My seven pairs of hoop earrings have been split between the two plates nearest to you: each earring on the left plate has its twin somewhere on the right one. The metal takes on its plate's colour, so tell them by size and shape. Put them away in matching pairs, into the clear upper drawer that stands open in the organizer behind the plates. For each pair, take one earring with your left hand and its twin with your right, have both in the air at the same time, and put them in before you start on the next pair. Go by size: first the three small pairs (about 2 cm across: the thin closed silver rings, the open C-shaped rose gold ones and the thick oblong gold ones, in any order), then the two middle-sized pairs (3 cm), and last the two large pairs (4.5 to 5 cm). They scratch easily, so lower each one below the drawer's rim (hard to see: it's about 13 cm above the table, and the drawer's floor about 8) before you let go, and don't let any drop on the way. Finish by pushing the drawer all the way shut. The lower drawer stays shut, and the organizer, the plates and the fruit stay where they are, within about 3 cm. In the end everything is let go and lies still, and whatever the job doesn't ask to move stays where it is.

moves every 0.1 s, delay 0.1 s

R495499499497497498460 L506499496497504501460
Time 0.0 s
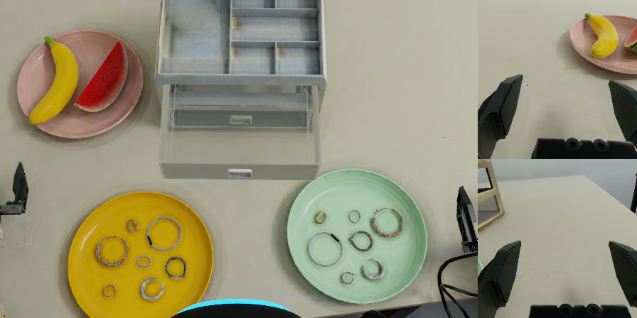C566 R586701329483490598598507518082e562686261 L412703337494517598600507505082e440687254

R490499498494495495460 L512499492494507503460
R479496499488489491460 L523498486489514506460
R472494500485485488465 L532496482486519507466
R466494499481482485478 L538496479483522508478
R465494499481482484491 L541497477482523507492
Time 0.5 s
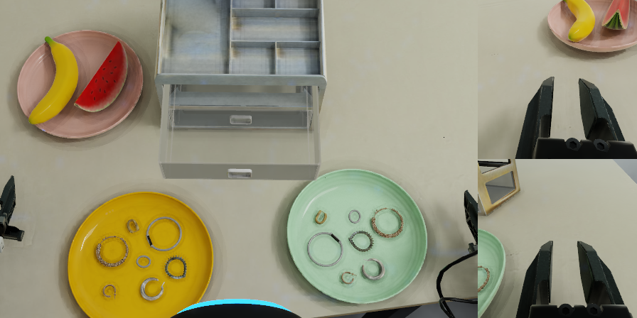C566 R580701327470508595595500530019e564686252 L420702331508531595598515486019e436684248

R464497497480482484500 L541499476482523507500
R465498496479482485500 L540499476482523507500
R466500495479482484500 L539501475481522507500
R467502494479483484500 L538502474481522508500
R468503494479483484500 L538504473481522508500
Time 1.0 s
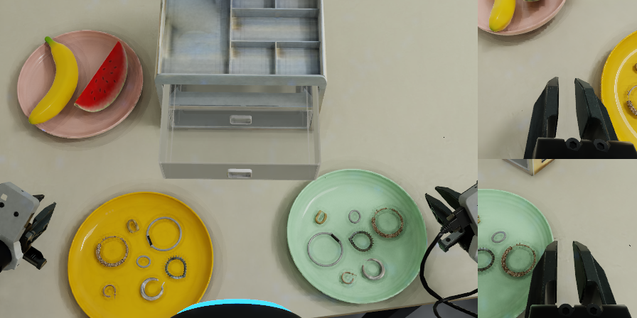C566 R564700325451546575581491558014e571679249 L437701321534558574583519448015e429675244

R468504494479483485500 L538505473481522508500
R470506493478484485500 L537506474480521508500
R471508492478485485500 L536507473480521508500
R478509492481488486500 L530509475482518507500
R484510493485490489500 L525510478484514506500
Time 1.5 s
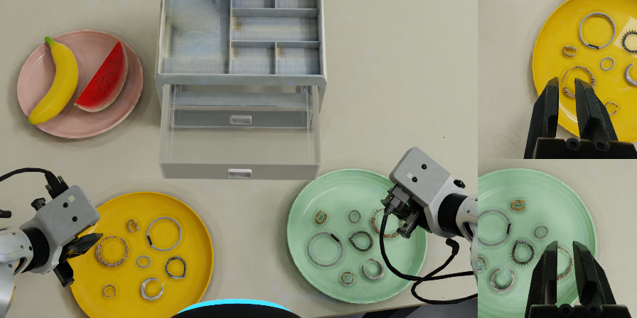C566 R549701324450576542559494580014e575670260 L455701311545579541556511418015e424666250

R491508494489494492500 L517509484488509504500
R495504498492496494500 L511507488491507503500
R498502500495498495500 L505506491493504502500
R499500502497499497500 L503503495495502502500
R501499502 L500502498497500501500
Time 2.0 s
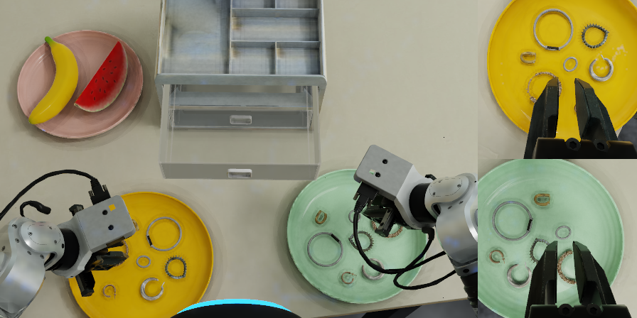C566 R543704321455586524550501587014e574667268 L462704305546586523543501410015e423664257

R501497504 L498501500
R502496505 L497500502
R502495505503502500500 L497500502
R502494505503502500500 L497500502
R502494506503501500500 L497499503
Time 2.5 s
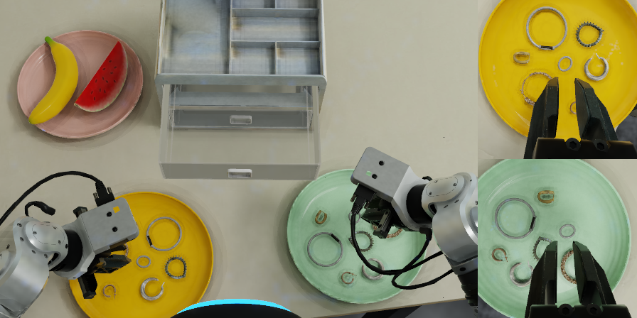C566 R543705320456587522549503587014e574667268 L463704304546587520542499409015e424664258

R502495505 L497499503
R502497504 L498499502
R500498502 L499499502
hold
hold
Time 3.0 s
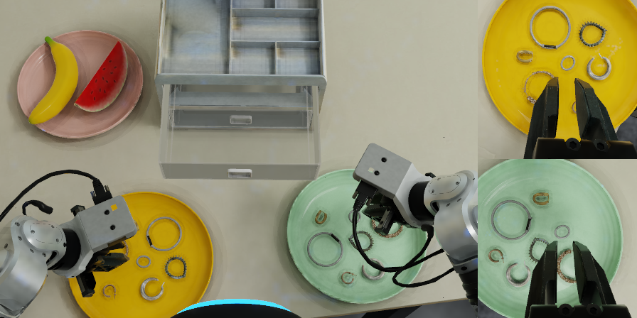C566 R544704321456586524550501587014e574667269 L462704305546586521543499410015e424664258

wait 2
R499507503 L503506502
R498513505 L507513504
R498520506 L509519504
R499521506 L508520504
R500517504 L506516503
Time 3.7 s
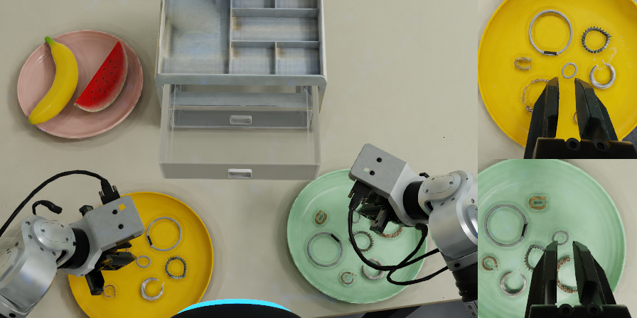C566 R543708323455586524550501587014e572669269 L464708306546586521543499410015e425667259

R501514503 L504514502
R500512501 L502512500
R500512500 L502510500
R500509499 L502508499
R500509499 L502508499
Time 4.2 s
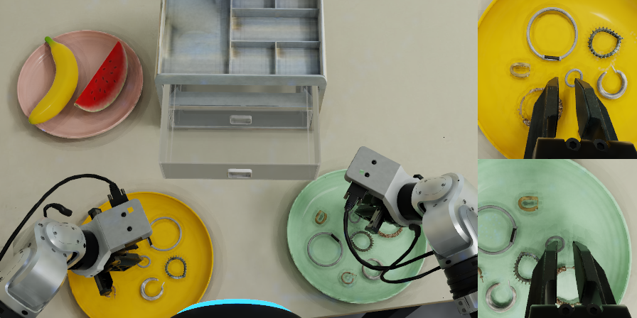C566 R543713325455586525550501587014e571671270 L465713307545587521543499410015e426669260

R500510498 L502509499
R500508498 L502507498
R500507498 L502506498
R500507498 L502506498
R499506498 L502504498
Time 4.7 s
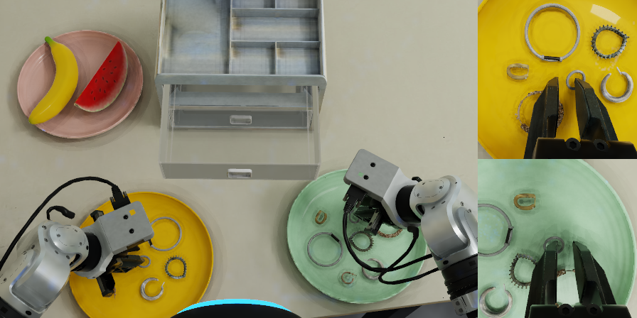C566 R543716325456586525550501587014e570672270 L466716307545587521543499410015e427670260

R499504498 L502503498
R499503498499500500486 L502501498500501500485
R500503498499500500486 L502501498500501500485
R500502498 L501501498
R500503498 L501501498
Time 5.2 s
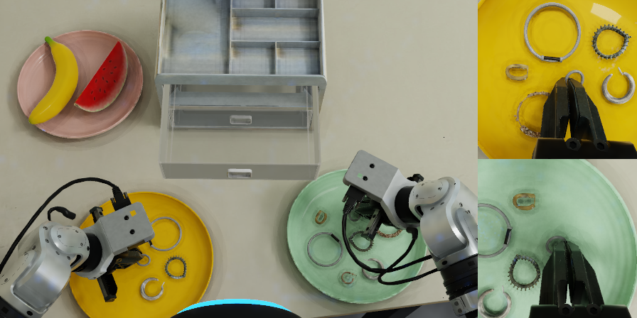C566 R543716325455586525550501587001e570673270 L466716307545587521543499410002e427671260

R500502498 L501501498
R500502498 L501501498
R500502498
R500502498
R500502498
R500502498
R500502498
R500502498
R500502498
R500502498
R500498498 L500496500
R500493498 L500492500
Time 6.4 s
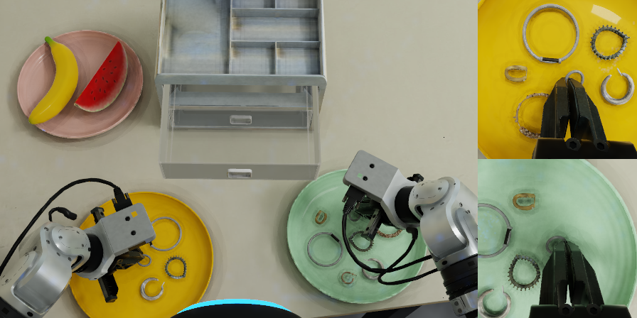C566 R543716325456586525550500587001e570672270 L466716307545587521543500410002e427670260

R500484498 L500483500
R500475500 L501474503
R498467501 L501466504
R498463501 L501463503
R498474501 L501474503
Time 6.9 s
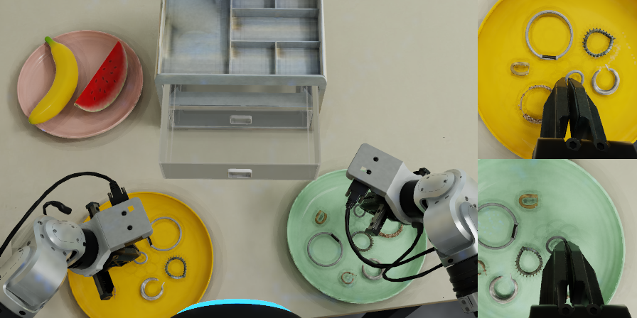C566 R543709324458587525550500586001e571670271 L466709306544587520543499410002e426668261

R498486500 L501486503
R499494500 L501494503
R499494501 L501494504
R500495501 L500495504
R500495501 L500495504
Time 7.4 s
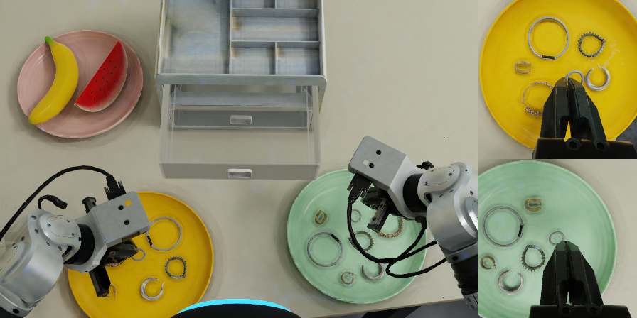C566 R543705324457587524550501586000e572667271 L466705306545587520543499410002e425666262

R499496502 L500496503
R499498501 L500497502
L500499501
hold
hold
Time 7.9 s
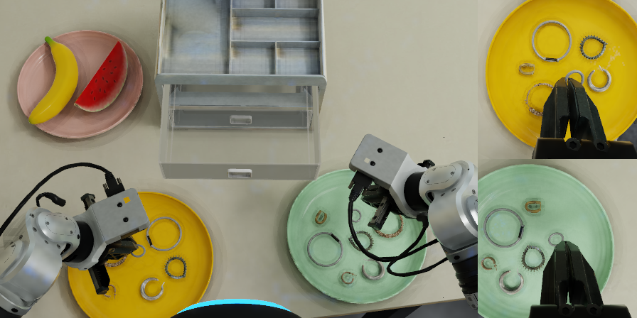C566 R543704325456586525550500586000e572667271 L466704307545587521543500410002e425665262

hold
R502508499500500500514
R504517498500500500514
R504521499500500500510
R503520500
R502515501
R502513500
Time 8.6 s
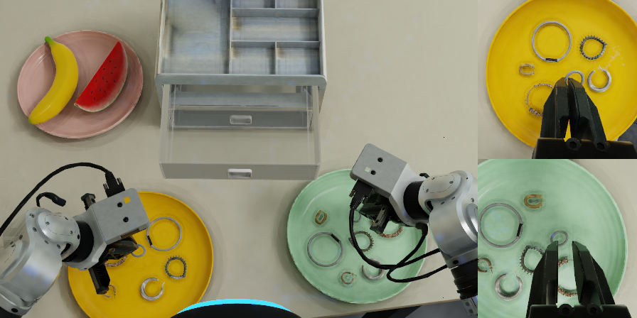C566 R543710323455586524550503586013e572670270 L466704307545587521543500410002e425665262

R501509500
R501506499
R500504499
R500504499
R500504499
R501504499
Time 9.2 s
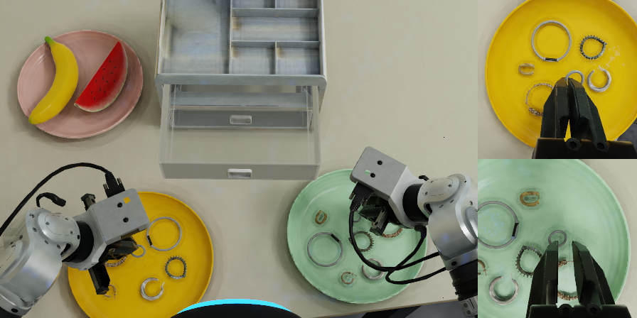C566 R544712324455586524550502586013e572671269 L466704307545587521543500410002e425665262

R501503500
R500502500
hold
hold
hold
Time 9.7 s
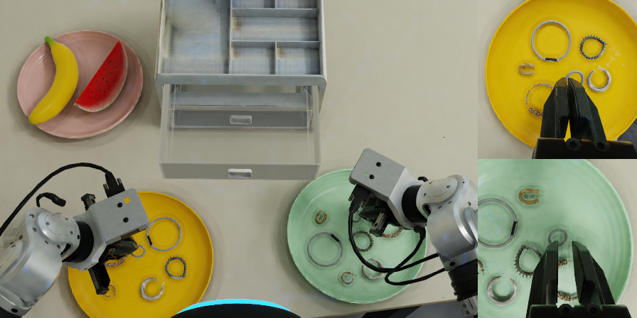C566 R544713323456586524550502587013e571671269 L466704307545587521543500410002e425665262

R498503502
R497506503
R498508504
R500507503
R501507502
R501506501
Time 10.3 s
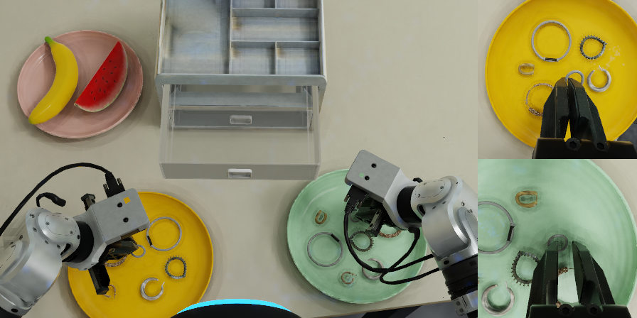C566 R543716324455586524550502587013e570672270 L466704307545587521543500410002e425665262

R500505500
R500502500
R501501500500500500487
R501502499499500500487
R501502499
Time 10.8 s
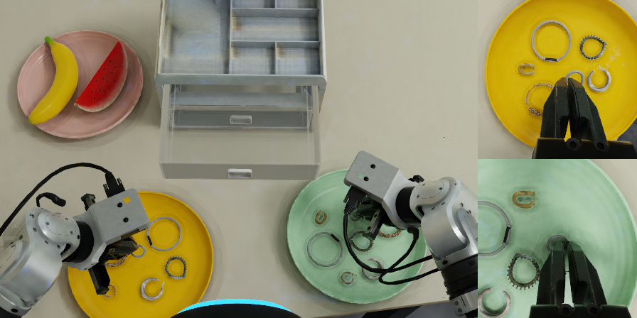C566 R543717325455586524550501587004e570673270 L466704307545587521543500410002e425665262

hold
hold
R501496499
R500491499
R500482499
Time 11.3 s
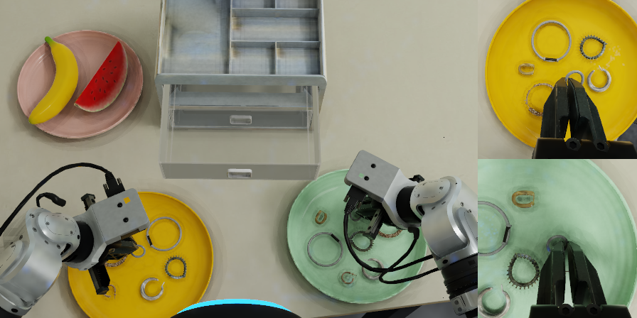C566 R543717325456586524550502587004e570672270 L466704307545587521543500410002e425665262

R499474501
R499467502
R497463502
R497473501
R498486500
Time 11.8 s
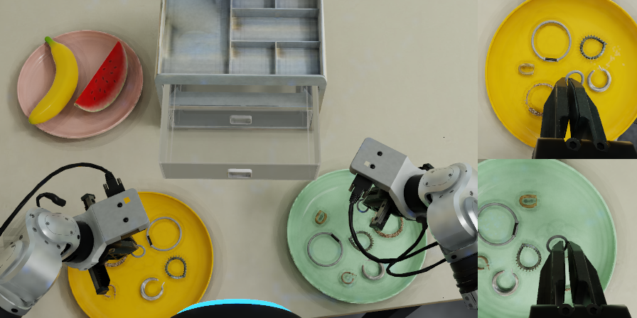C566 R544706325458587524550500587004e572668271 L466704307545587521543500410002e425665262

R498494500
R499495501
R499495501
R499495501
R499496501
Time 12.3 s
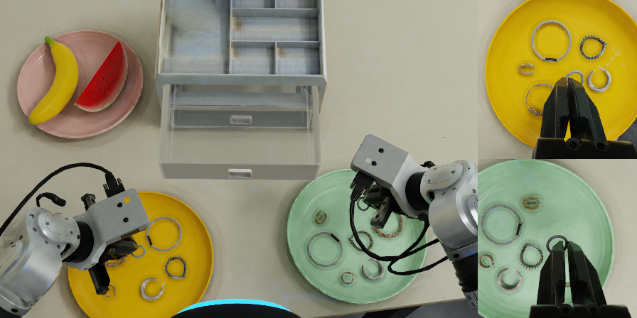C566 R544705325457587524550501586004e572667271 L466704307545587521543500410002e425665262

R499497501
R500498501
hold
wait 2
R500488500 L502488503500499501499
R500476500501498500497 L504475506
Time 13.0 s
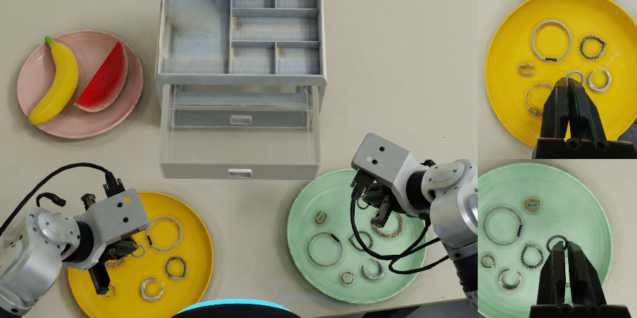C566 R543703325456587524550501587004e572666272 L466703307545587522543500410002e426664264

R496457502500497500497 L512459519499498502499
R492445502499495500497 L517452528497496503499
R479445507498495500497 L523455537495493503499
R470453511496495500497 L524464539492491503499
R457474520496496499497 L525473545492486504499
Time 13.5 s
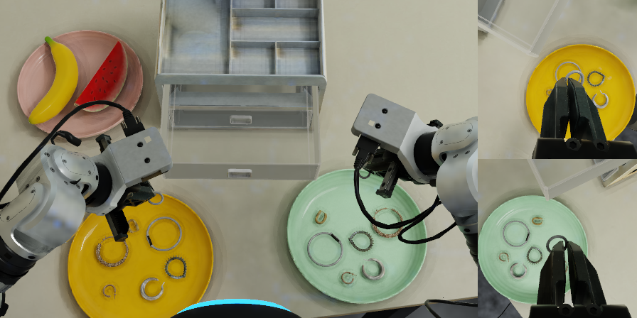C566 R538680328453585524543498590004e570655279 L475682320543587525544504410002e433655281

R452492527496497498497e461479537 L523477551494481505499
R451519529496497497497e458494532 L521503551495477505499
R455535528496497498497 L518523551496476504499
R469547519498497498497 L509540538498481504499
R485546514 L501543528501485503499
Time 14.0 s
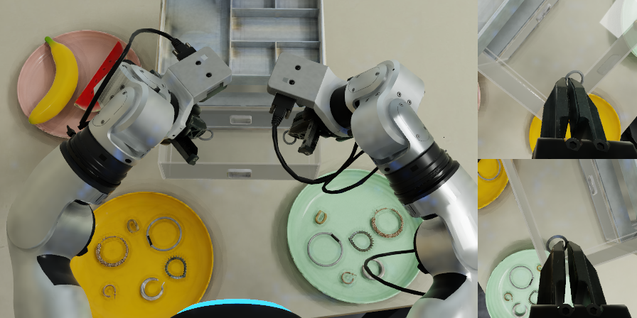C566 R515681338451586515534503594003e555651293 L489682340534591525564497423002e455647297

R497537508 L497534517503492502499
R498527506 L499524511503496501499
R500517505 L498512508504499502499
R499513503 L501508505503500502499
R499507502 L501501505503501502499e499497500
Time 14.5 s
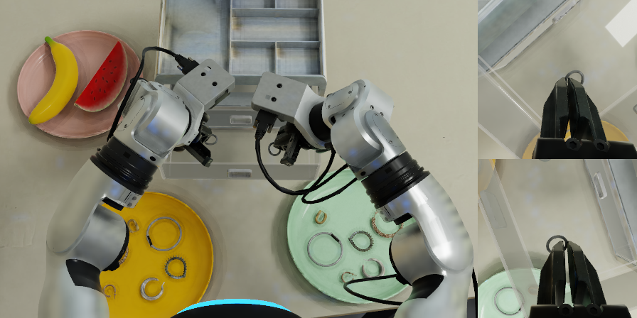C566 R512694340451586515535503594003e551658294 L489696344530591527571497430002e461656297

R498503502 L501498504e499495501
R498501501 L501496501
R499501501 L502495502
L501495503
L501495503
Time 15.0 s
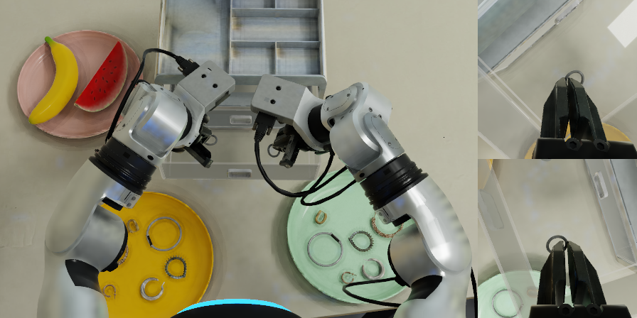C566 R512695341451586516535502594003e550659294 L489697345529591528571499430002e460656297

L501496502
L501497501
hold
hold
hold
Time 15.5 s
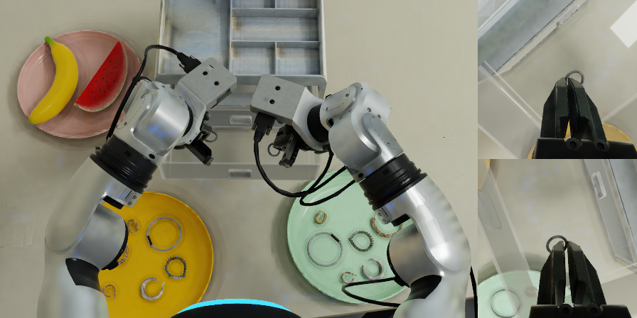C566 R512696341452586516535501594003e550659294 L489696346529591530571500430002e461655297

hold
R500500500500500500514 L500500500500500500514
R500500500500500500512 L500500500500500500514
R500490500500500500508 L500489499500500500510
R500480500 L499477498
R503463496499499500500 L493461490500501499500
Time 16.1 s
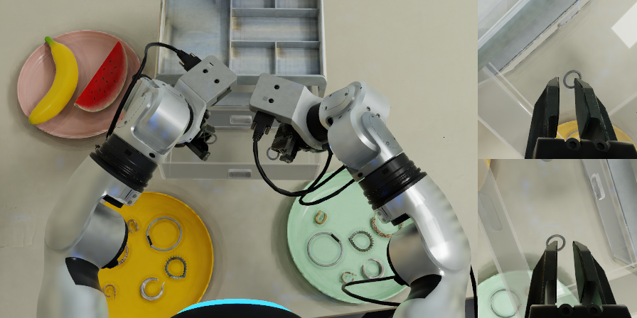C566 R512694341453586517534500594014e551658293 L489694346528591530571501429015e459654297

R507452491498498500500 L487451482499502499500
R517460473498494500500 L478456468499508499500
R526475458498491501500 L474468456499513499500
R529493446498488501500 L471494447499516499500
R525501445499486503500 L474510443498518498500
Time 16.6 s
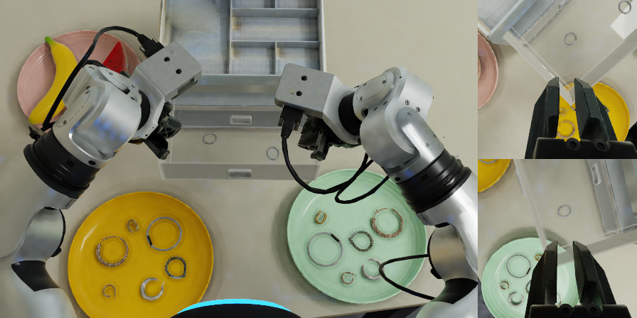C566 R521679333454588515529499596014e560650289 L478675336531590530565502424015e445644292

R524512447499486503500 L475524446499518497500
R523517450500486503500e535500453 L475526451502518496500
R520525456502486503500e528498453 L477531453503514495500
R517532461502486504500 L477532457505509495500
R511541470502486504500 L479534461506507495500e483481439
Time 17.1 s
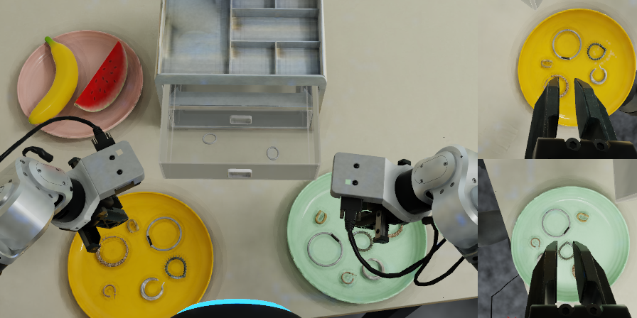C566 R535690310453588503512503599014e576652271 L463690311538591518550497413015e425647271

R510543480503487503500 L480535467507506495500e494468452
R507540490503489502500 L488533478507506494500
R508538494502492500500 L493534484505504494500
R506529497501495500500 L493527493505502497500
R506523497500497499500 L491524494
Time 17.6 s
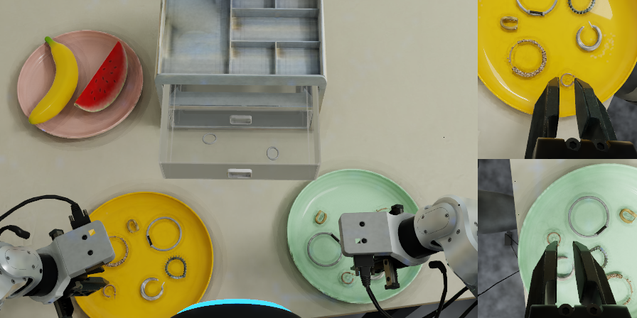C566 R538707302449586496494501600014e579658263 L456706297545587520543498410015e421641253

R505516498 L494518497
R504513498499499499500 L494515497499500501500
R504508498 L494510497
R503505498 L494506497
R503502497 L495503497
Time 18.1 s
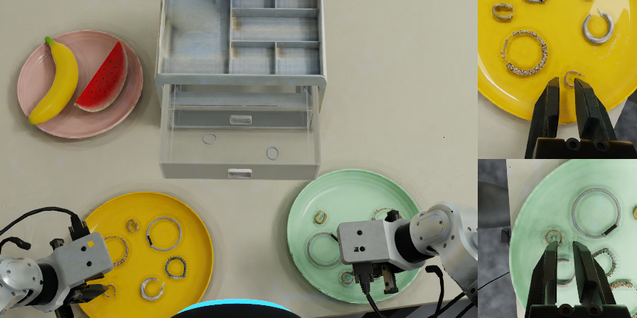C566 R539713302450586495490500600014e578661264 L455712296546586522542501409015e421645253

R502502498 L495503497
R502502498 L495503497
R503502498 L495503498
R503501498 L496502498
L498501499
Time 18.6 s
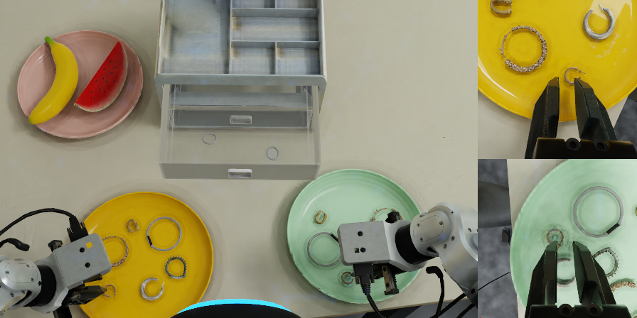C566 R539713302450586495491501600014e578661263 L454713296545587521543500410015e421645253

hold
hold
hold
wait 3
R496503500 L502503501
R493507499 L504507502
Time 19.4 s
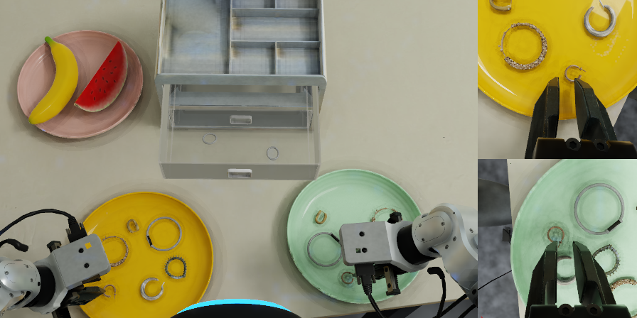C566 R539713302450587495491501600014e578661263 L453713296545587521543500410015e421645253

R494509499 L505509502
R496511498 L502509501
R498510498 L500508501
R499509498 L500507501
R499505498 L500504501
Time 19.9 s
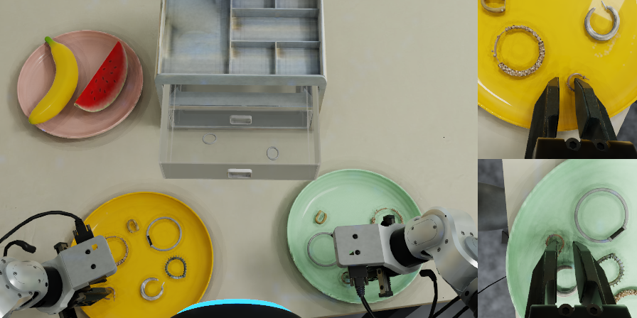C566 R538716302450586495492501600014e577663264 L455716296545587521543499409015e421649254

R499503499 L500502500
R499502498499500500486 L500502499500500500486
R499502498499500500486 L499502499500499500486
R499502499 L499502499
R499502499 L499502499
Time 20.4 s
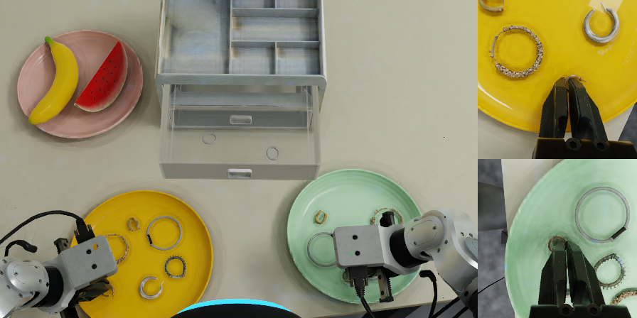C566 R538717302450586495492501600002e577663264 L455716297546586521542500409004e421649254

R499502498 L499502499
R499502498 L499502499
R499498499 L499498499
R499493499 L500493498
R499484498 L499484499
R500476500 L502476500
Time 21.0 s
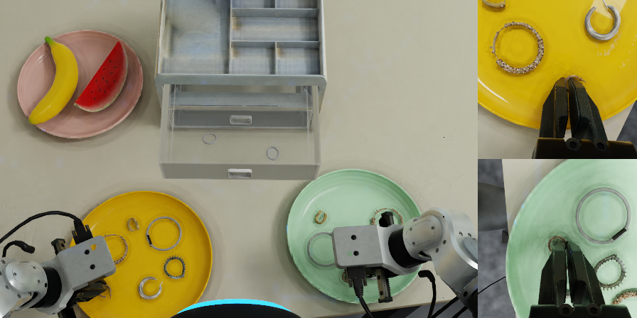C566 R538716301451587495492501600002e577662264 L454716296544587521543500410003e421647253

R499467502 L505469501
R498464502 L506465501501501497498
R497474502 L507475501501501497498
R497486501 L508487502501501496498
R498494501 L507495502501501497498
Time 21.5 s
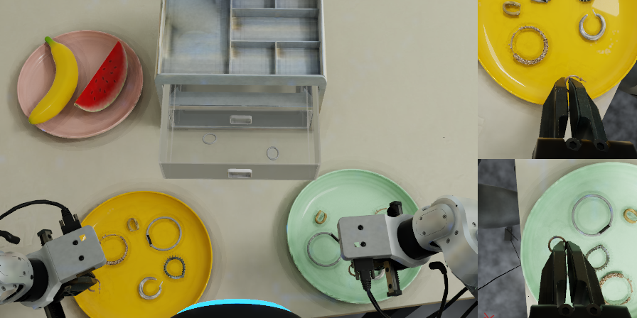C566 R538706301451587495492501600002e579657263 L453705296542588521544501410003e422637253

R499495502 L505496502
R500496502 L504496502
R500496502 L504496502
R500497502 L502497502
R500498501 L501498501
